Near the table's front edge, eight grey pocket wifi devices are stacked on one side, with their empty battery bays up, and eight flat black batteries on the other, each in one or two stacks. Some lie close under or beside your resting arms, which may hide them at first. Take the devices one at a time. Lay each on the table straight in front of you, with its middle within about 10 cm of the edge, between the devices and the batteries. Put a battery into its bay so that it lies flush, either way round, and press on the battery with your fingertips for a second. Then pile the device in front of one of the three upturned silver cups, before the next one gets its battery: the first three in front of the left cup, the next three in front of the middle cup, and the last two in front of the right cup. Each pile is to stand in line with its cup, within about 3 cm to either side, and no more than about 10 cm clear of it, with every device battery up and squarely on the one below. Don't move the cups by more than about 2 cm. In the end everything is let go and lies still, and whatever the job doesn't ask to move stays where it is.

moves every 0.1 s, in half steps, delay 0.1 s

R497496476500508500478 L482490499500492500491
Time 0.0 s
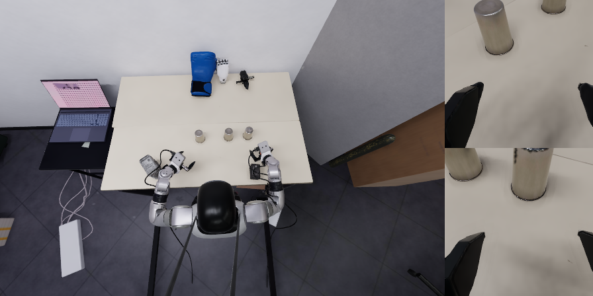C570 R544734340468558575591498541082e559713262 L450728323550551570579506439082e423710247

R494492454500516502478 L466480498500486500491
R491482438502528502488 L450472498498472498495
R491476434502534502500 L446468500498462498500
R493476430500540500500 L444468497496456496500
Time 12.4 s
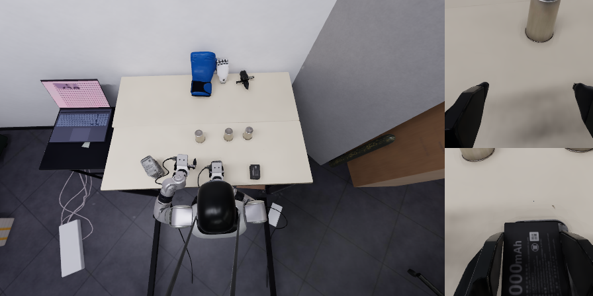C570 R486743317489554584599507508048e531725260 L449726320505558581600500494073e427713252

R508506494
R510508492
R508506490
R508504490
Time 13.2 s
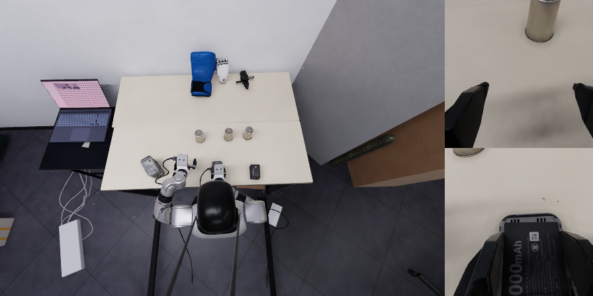C570 R488744315491554584600508506048e533725257 L449726320505558581600500494073e427713252

R502502498500500500508
hold
hold
hold
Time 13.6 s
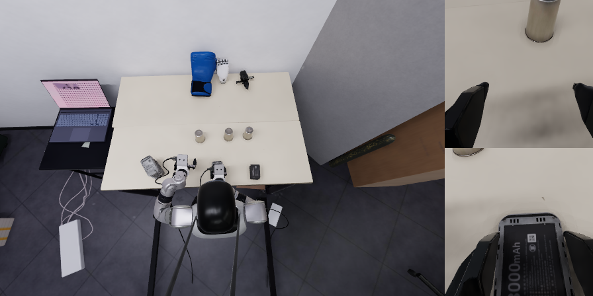C570 R489744315491554584600508506056e533725257 L449726320505558581600500494073e427713252

hold
hold
R498498496494500490466
R498498496494500490466e486500507 Le500500498
R496496490489500481480
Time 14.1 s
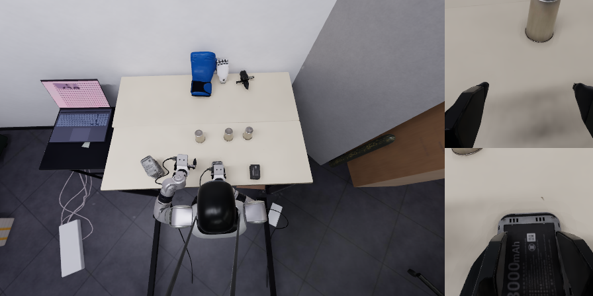C570 R488744314492554584600505507035e533725257 L449726320505558581600500494073e427713252

R500502494491500488500
R498506498494500494500
R502516500
R502522500
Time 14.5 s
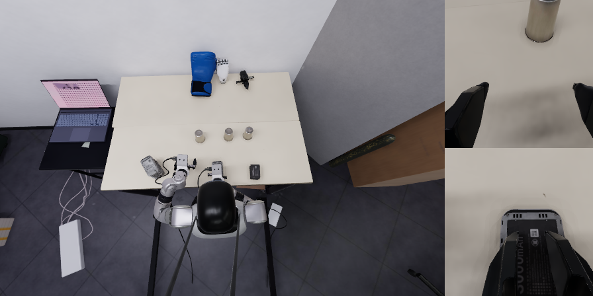C570 R488744313495558581600499507023e530725259 L449726320505558581600500494073e427713252

R502520500
R500516500
R502516496
R502514494
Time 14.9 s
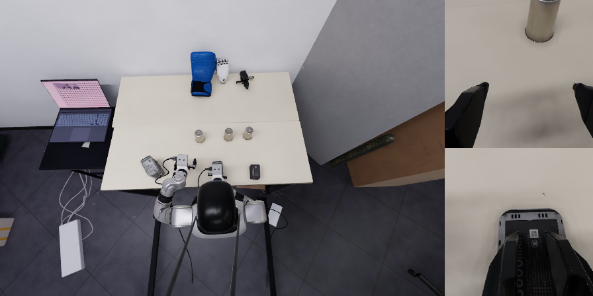C570 R488745314495557582600501505023e531725258 L449726320505558581600500494073e427713252

R502514494496498496500
R502514494496498496500
R502514494494498496500
R502512496496500496500
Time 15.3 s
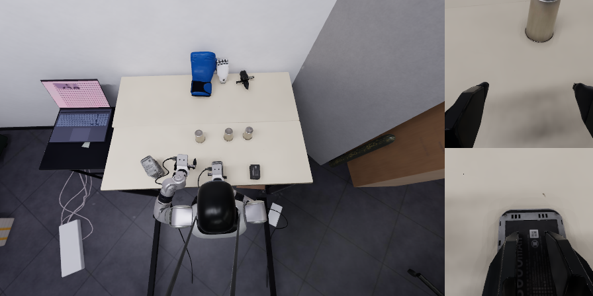C570 R488745314495556583600500506023e531725258 L449726320505558581600500494073e427713252

R502512496496500496500
R502512494
R502512494
R502512494
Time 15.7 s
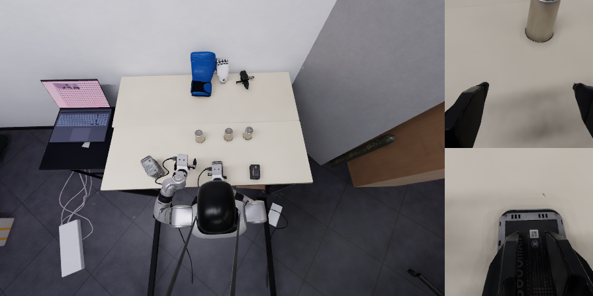C570 R488745314496556583600500505023e530725258 L449726320505558581600500494073e427713252

R504512496
R502512494494498498500
R502512494494498498500
R502512494494498498500
R502512494
R500512494
R500512494
R500512494
R502490494
R502468494
R540446494496500498537
R576428499502500502537
R610422499502500502524 L530514495500494500500
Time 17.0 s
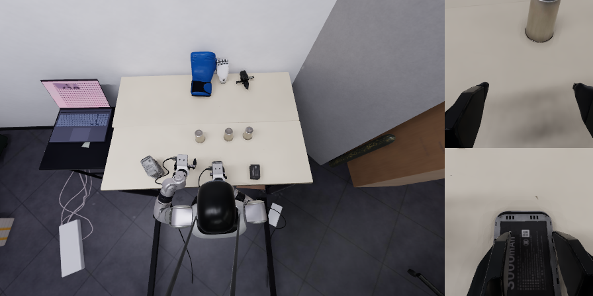C570 R492741313496559581600497506045e532725259 L449726320505558581600500494073e428714252

R622416499502498504506e547496482 L562528493500490500500
R636434508502504506500e559488477 L607544489502484500500
R649454515504510504500 L627554486502478504500
R656490511504520500500 L643558484502486506500
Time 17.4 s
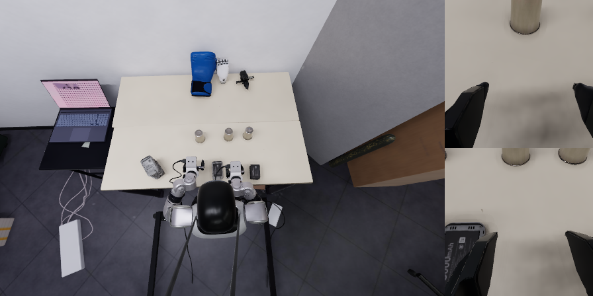C570 R515730313497560580600498505060e543723254 L462732319501559581600497501073e437719253

R650514501504524504500 L643560482502494508500
R616518499506524502500 L611546485502500508500
R570498509510516498500e520480459 L564522491504502504500e536504500
R527490513510508500500e508492490 L524504495e508500504
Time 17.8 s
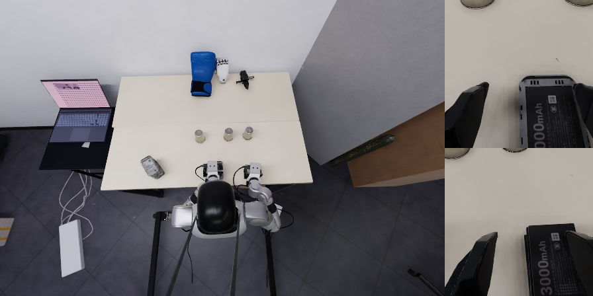C570 R537734312505561579600499494060e555717242 L483742317495559580600500506073e454724253

R532502503506508500500 L530504495
R528506499502506498500 L528504495
R524500503502506498500 L524500497
R512494507 L514494499
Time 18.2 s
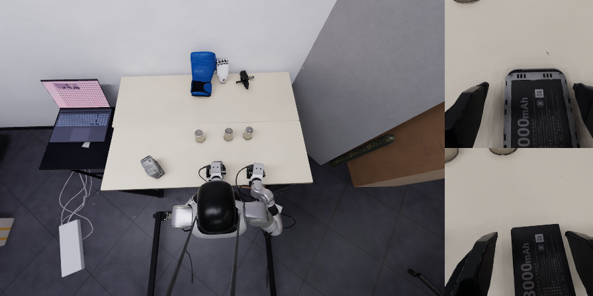C570 R540734312507560580600500491060e556715239 L486744316494559581600501506073e455724253

R510496504 L512492499
R508496502 L512492499
R508496502 L512492499
R508496502 L508494498
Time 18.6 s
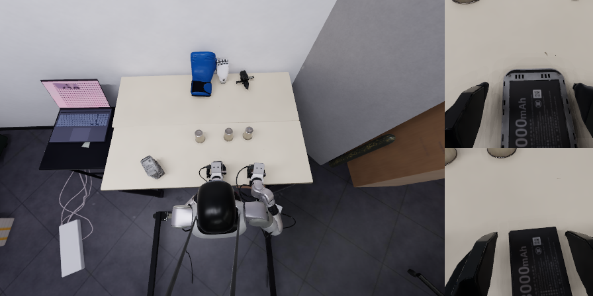C570 R541734312508559580600500490060e556715239 L487743316494559581600501506073e456724253

R504498502 L506496500
L504498500
hold
hold
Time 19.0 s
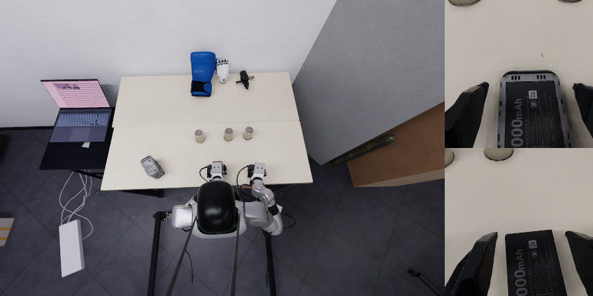C570 R542733313509558581599500490060e556715239 L487743316495558581600501506073e456724253

hold
Re500500500 Le498500506
L502524502
L504548502
L502542502
L496522500
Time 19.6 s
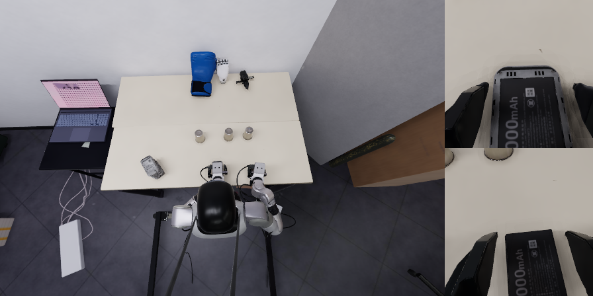C570 R542734313509558581599500489060e556715239 L489747317496558581600500505073e455724254

L496506500
L496502498
L496502498500498502479
L496502498500498502479
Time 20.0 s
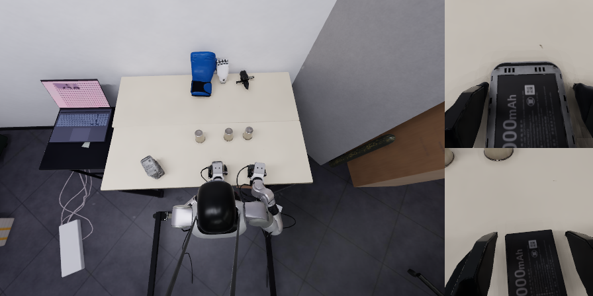C570 R542733313509558581599500489060e556715239 L489748317496558582600500505069e455724253

L496502498500498502489
L498502498500498500490
L498502498498498500490
L498502498498500502490
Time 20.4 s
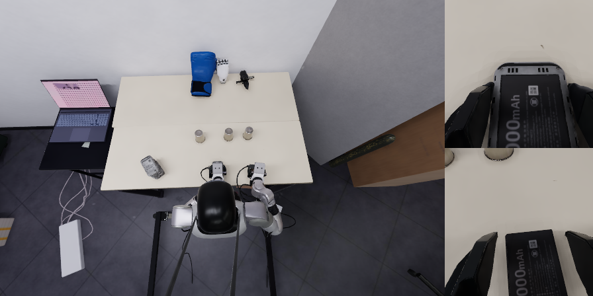C570 R542734313509558581599500490060e556715239 L488748317495557582600500506063e455724253

L500486498
L500466500
L479468519
L462478538502502496490
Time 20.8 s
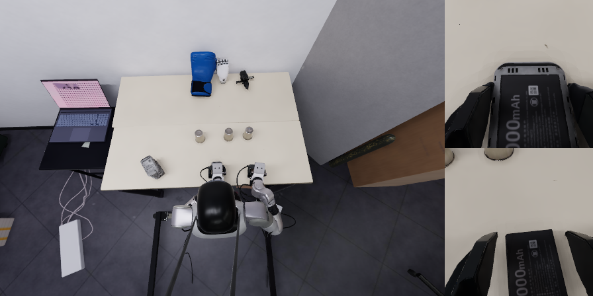C570 R542734313509558581599500490060e556715239 L487746316493558581600503506063e455724254

L429494559
L415498572502504494490
L402498582502502494490
L402498584502502494490
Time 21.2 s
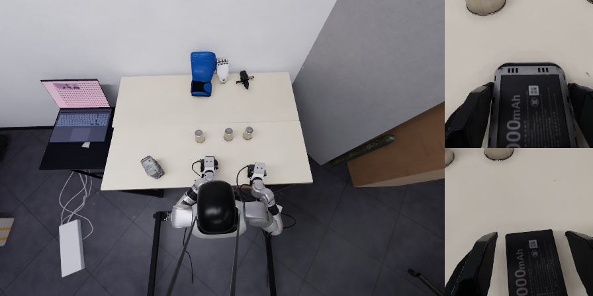C570 R542734313509558581599500490060e556715239 L474746326494558581600504504063e447722258

L425496567502500494490
L446494548502498494490
L475490529504500494490
L485484519504498496490
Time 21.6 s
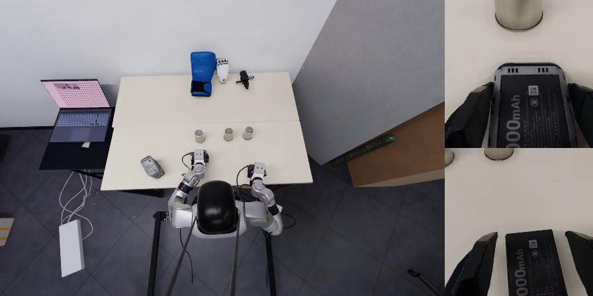C570 R542734313509558581599500490060e556715239 L463748335496560580600502503063e440719262

L493484514
L493484514
L493484514
L495484514
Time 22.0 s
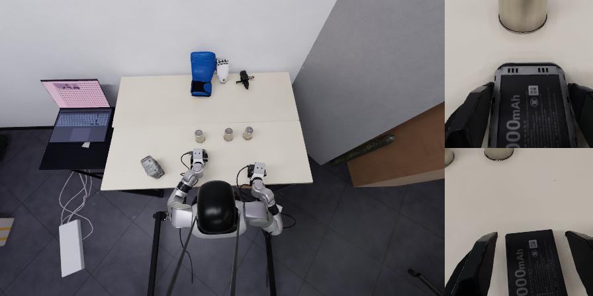C570 R542734313509558581599500490060e556715239 L462748335497560580600501503063e439719262

L496488510
L498492506
L498494504
L500496502
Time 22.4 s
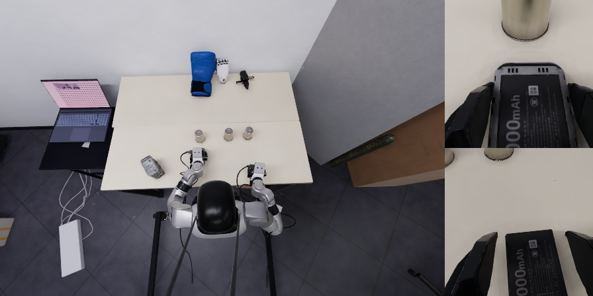C570 R542734313509558581599500490060e556715239 L461746337496559581600501504063e439718263

hold
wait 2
L499502522502500500490
L498504544504498498490
L498510534
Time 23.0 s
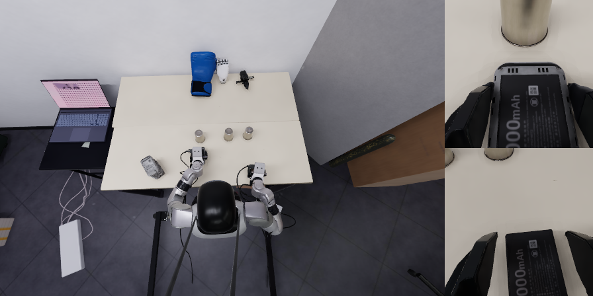C570 R542734313509558581599500490060e556715239 L461745339497558582600500504063e439718264

L498516510
L500518496
L502518496
L500516494
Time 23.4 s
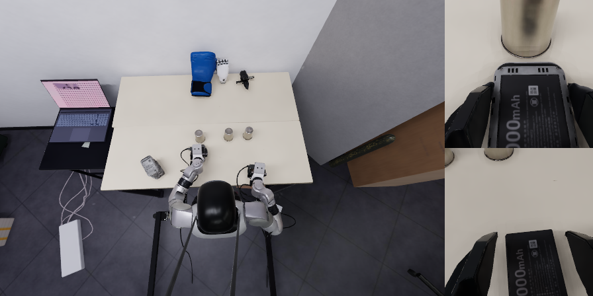C570 R542734313509558581599500490060e556715239 L461747342497557582600499505063e441717267

L500510496
L500506496498500502514
L500506496498500502511
L500506496498500502507
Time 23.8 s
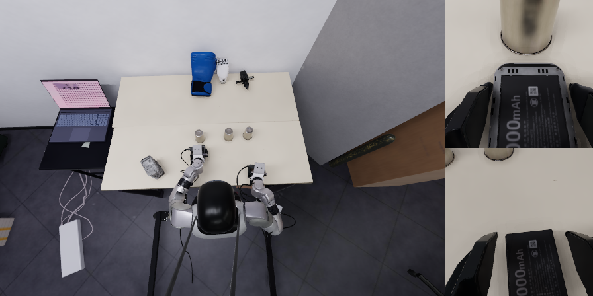C570 R542734313509558581599500490060e556715239 L461748342497557582600499505069e441718266

L502506496
L500506496
L500506496
L500486498
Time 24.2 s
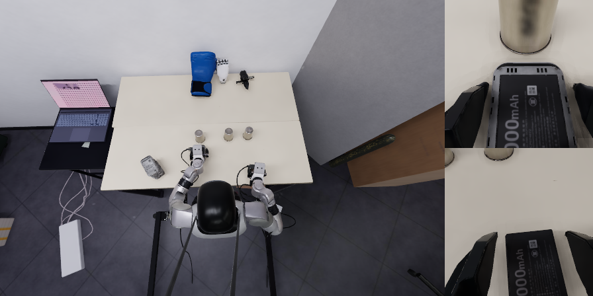C570 R542734313509558581599500490060e556715239 L461748342496557582600499505073e441718266

L500464498
L464442490500494498500
L423432483502486498500
L395428473502474498500
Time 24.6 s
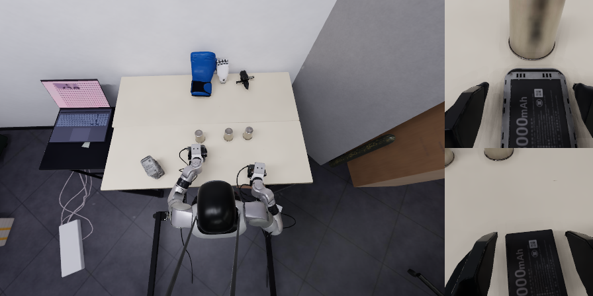C570 R542734313509558581599500490060e556715239 L457742341493557582600501508073e439717266

L391428469500466496500
L387426465500460496500
L382428463498458496500
L382432455498458496500
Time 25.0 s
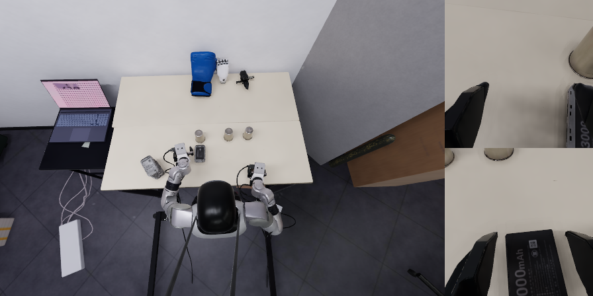C570 R542734313509558581599500490060e556715239 L437730335476557578596501529073e432714263

L382434449500458498500
L383442439500458498500e471482481
L383452433500458498500e469480473
L381480431500470496500
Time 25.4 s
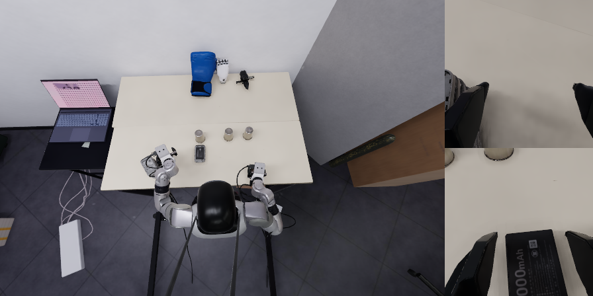C570 R542734313509558581599500490060e556715239 L416719326456558569585502553073e426711260

L377500432500480498500
L404510452502490498500
L427504469504494500500
L463500486
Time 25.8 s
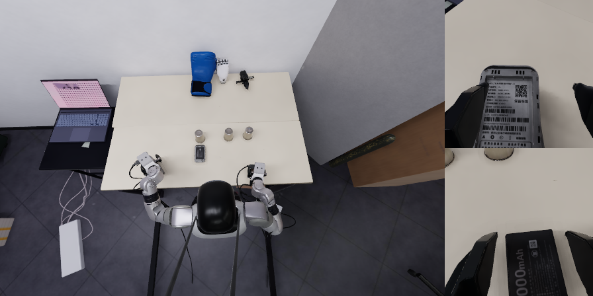C570 R542734313509558581599500490060e556715239 L398720316450559563579501562073e422708251

L478496493
L490494498
L492496498
L492496498
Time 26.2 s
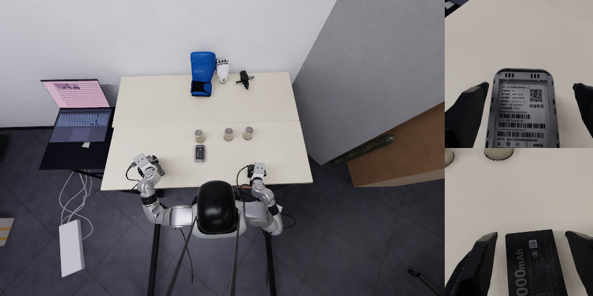C570 R542734313509558581599500490060e556715239 L395720315450559564578500562073e421708249

L492496498
L494496498
L496498498
hold
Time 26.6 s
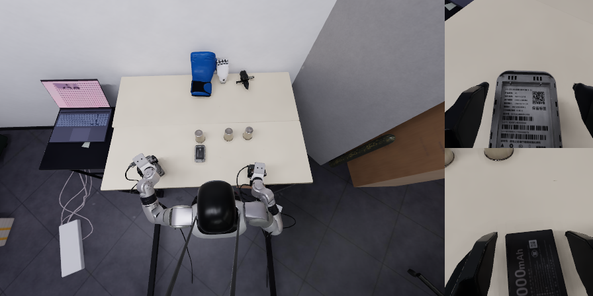C570 R542734313509558581599500490060e556715239 L395720315449558563578500563073e421707248

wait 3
R500506498502488498500 L498524500500506502500
R500512496504478498500 L496548502502512504500
R504522498504484498500 L496540502502510504500
R502528504506494500500 L500518504502506502500
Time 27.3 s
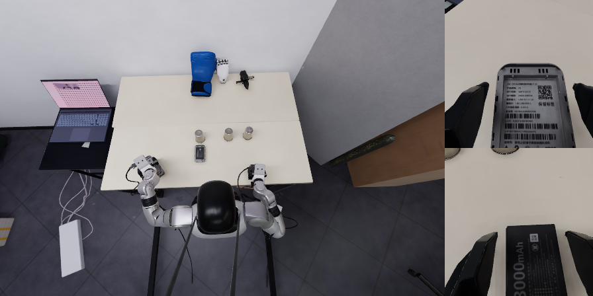C570 R541736312503559581600500497060e557713236 L394725314451558565580501560073e422708246

R500520504 L502502504
R502510502
R500500500e510492502 L500500500500500500480
Re512490503 L500500500500500500480
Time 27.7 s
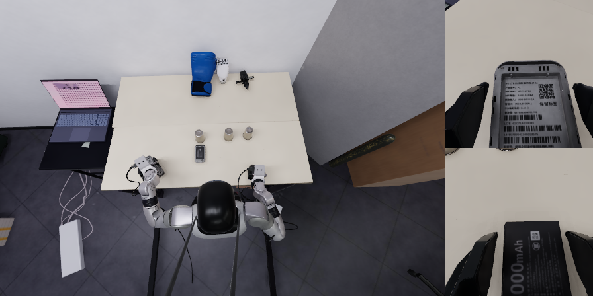C570 R542738312501557582600500499060e557712234 L394726315452557566581501558069e422708245

L500500500500500500488
L500502500500500500490
R500500500498500500477 L500474500500500500490
R500500500498500500477 L500446500500500500490
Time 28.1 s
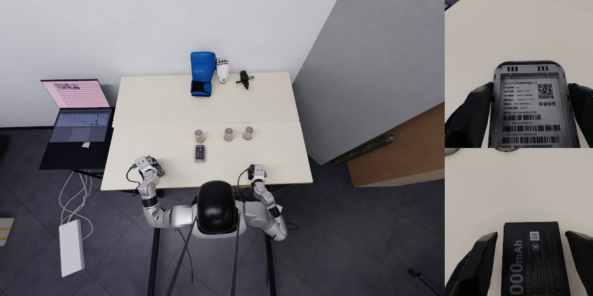C570 R542738312501556583600500499055e558711234 L394726314452557566581501558063e422708245

R500500500500500500487 L553456518500508498490
R502500500500500500490 L604484537500518498490
R502482500500500500490e516488507 L648510543500526498490
R500468500500500500490e521486513 L658518537498528500490
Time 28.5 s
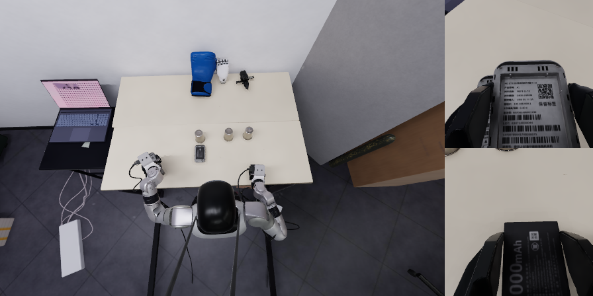C570 R542738312502557582600500498048e559711234 L403720318455557568584501555063e423709251

R498470502 L667522527500528500490
R496480502 L667524520500528500490
R500492502 L668526510500526500490
R500492502 L664526507502526502490
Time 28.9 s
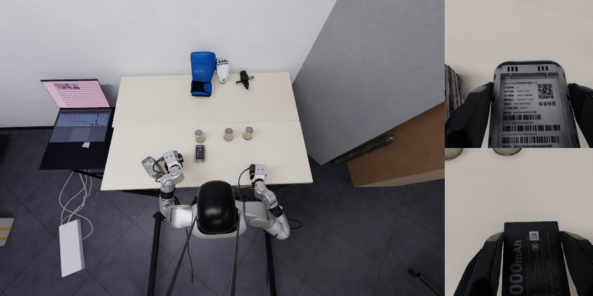C570 R542735312502557582600500498048e561709236 L432725322467559574591500541063e433717256

R500494502 L664526503502528502490
R500494502 L664526503504528504490
R500496502e510490504 L666528499504528504490
Re512488505 L666534497502526502490e592514498
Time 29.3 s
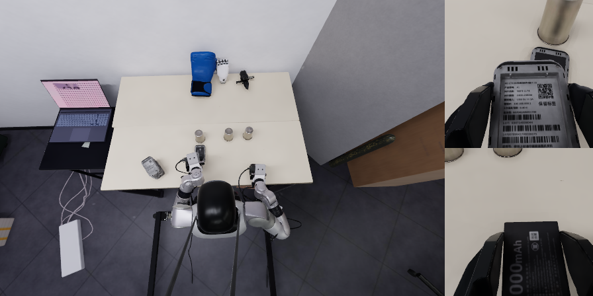C570 R542735312502557582600499498048e561709236 L459731323478559578596500527063e447722259

Re508492502 L610520499504518502490e558506499
L599534486504520502490
Re502498502 L559526487504514502490e504502494
Re504496502 L548514490502512498490e500500502
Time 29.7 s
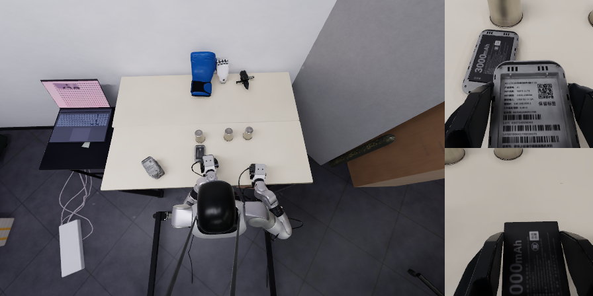C570 R542734312501556583600500499048e562708236 L477737322484559580598502518063e456724258

Re504498502 L526496499504506498490e493496512
L565524487502514496490
L561540475500518496490
L541546468502516496490
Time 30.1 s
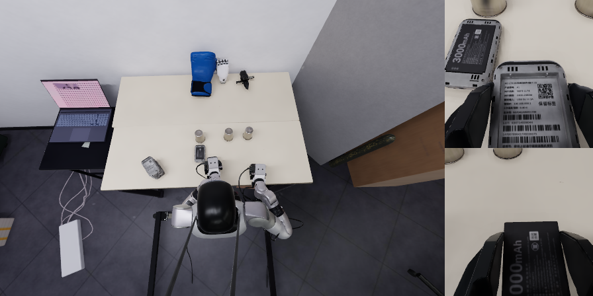C570 R542734312502557582600500498048e563708236 L483742320488559580599503513063e455724257

L517522481504510496490
L518502491504506496490
L520492499502506496490
L518492497
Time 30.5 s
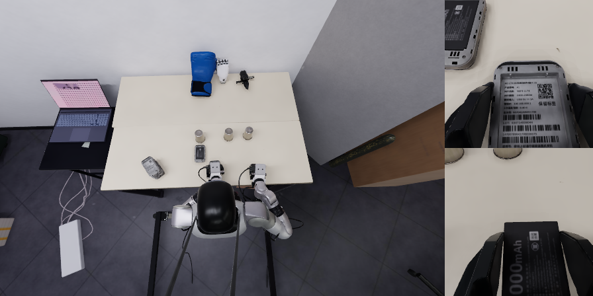C570 R542734312502557582600500498048e563708236 L484747317491559581600503509063e453724254

L518492499502504496490
L518492499502504496490
L514492499
L510494498
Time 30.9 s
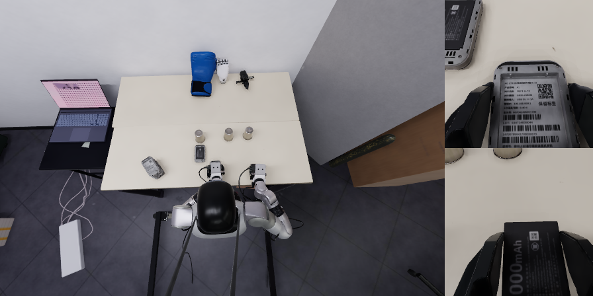C570 R542734312502557582600500498048e563708236 L486747317492559581600502508063e454724254

L506496500
hold
hold
hold
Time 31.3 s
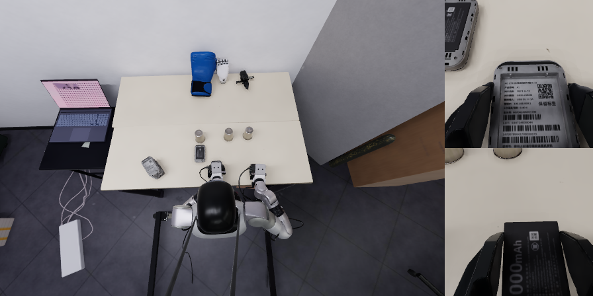C570 R542734312502557582600500498048e563708236 L487746317494558581600501507063e454724254

hold
L500510500
L500520500
L500518500
L496512498
L496506496498500500514
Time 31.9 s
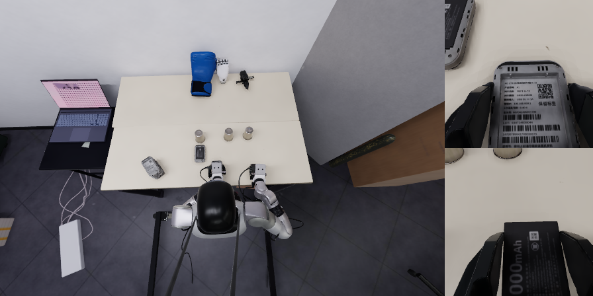C570 R542734312502557582600500498048e563708236 L487748317494558581600501507063e454724254

L496506496498500500511
L496506496498500500507
L496506496
L498504498
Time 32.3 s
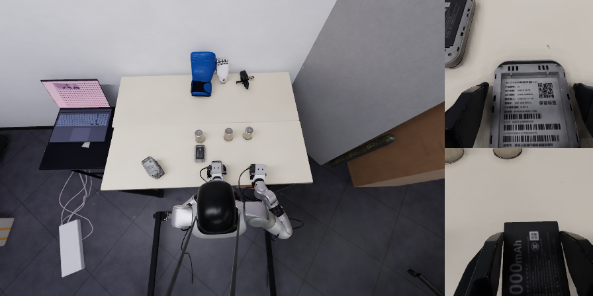C570 R542734312502557582600500498048e563708236 L487748317494558581600501507073e454724254

hold
L498482500
L498462500
R468490501 L470452503500502500500
R436482501 L442454505502506500500
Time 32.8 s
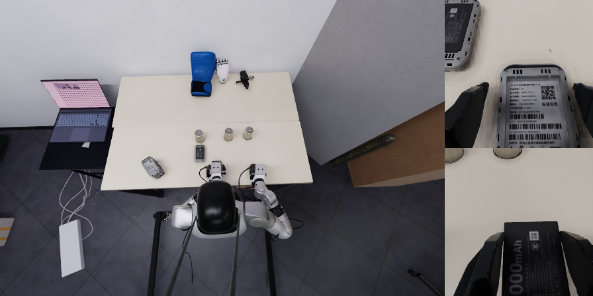C570 R542734312502557582600499498048e562709237 L486745317493558581600501507073e452724254

R384494499e453560570 L399448510502512500500
R356516492e419574572 L377440511500514498500e408474488
R338532489496490502490 L365432512500516496500e399458485
R340540489496488502490 L363430514500516494500
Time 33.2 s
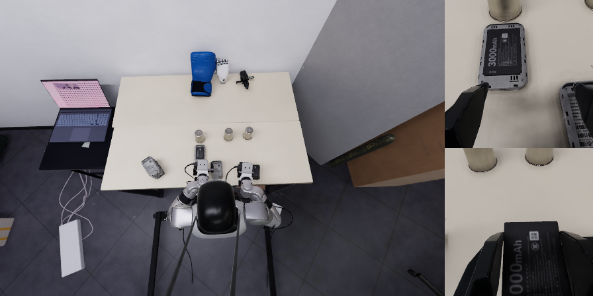C570 R522733314500555583600503498048e553718247 L467736318497558581600503501073e439720253

R342544491498486504490 L391442513500512496500
R398530493500490502490e437516515 L448464508500506494500e458468492
R452514494500494498490e479504511 L484484505502502494500e490492498
R488500497e505498514 L490496504e498498498
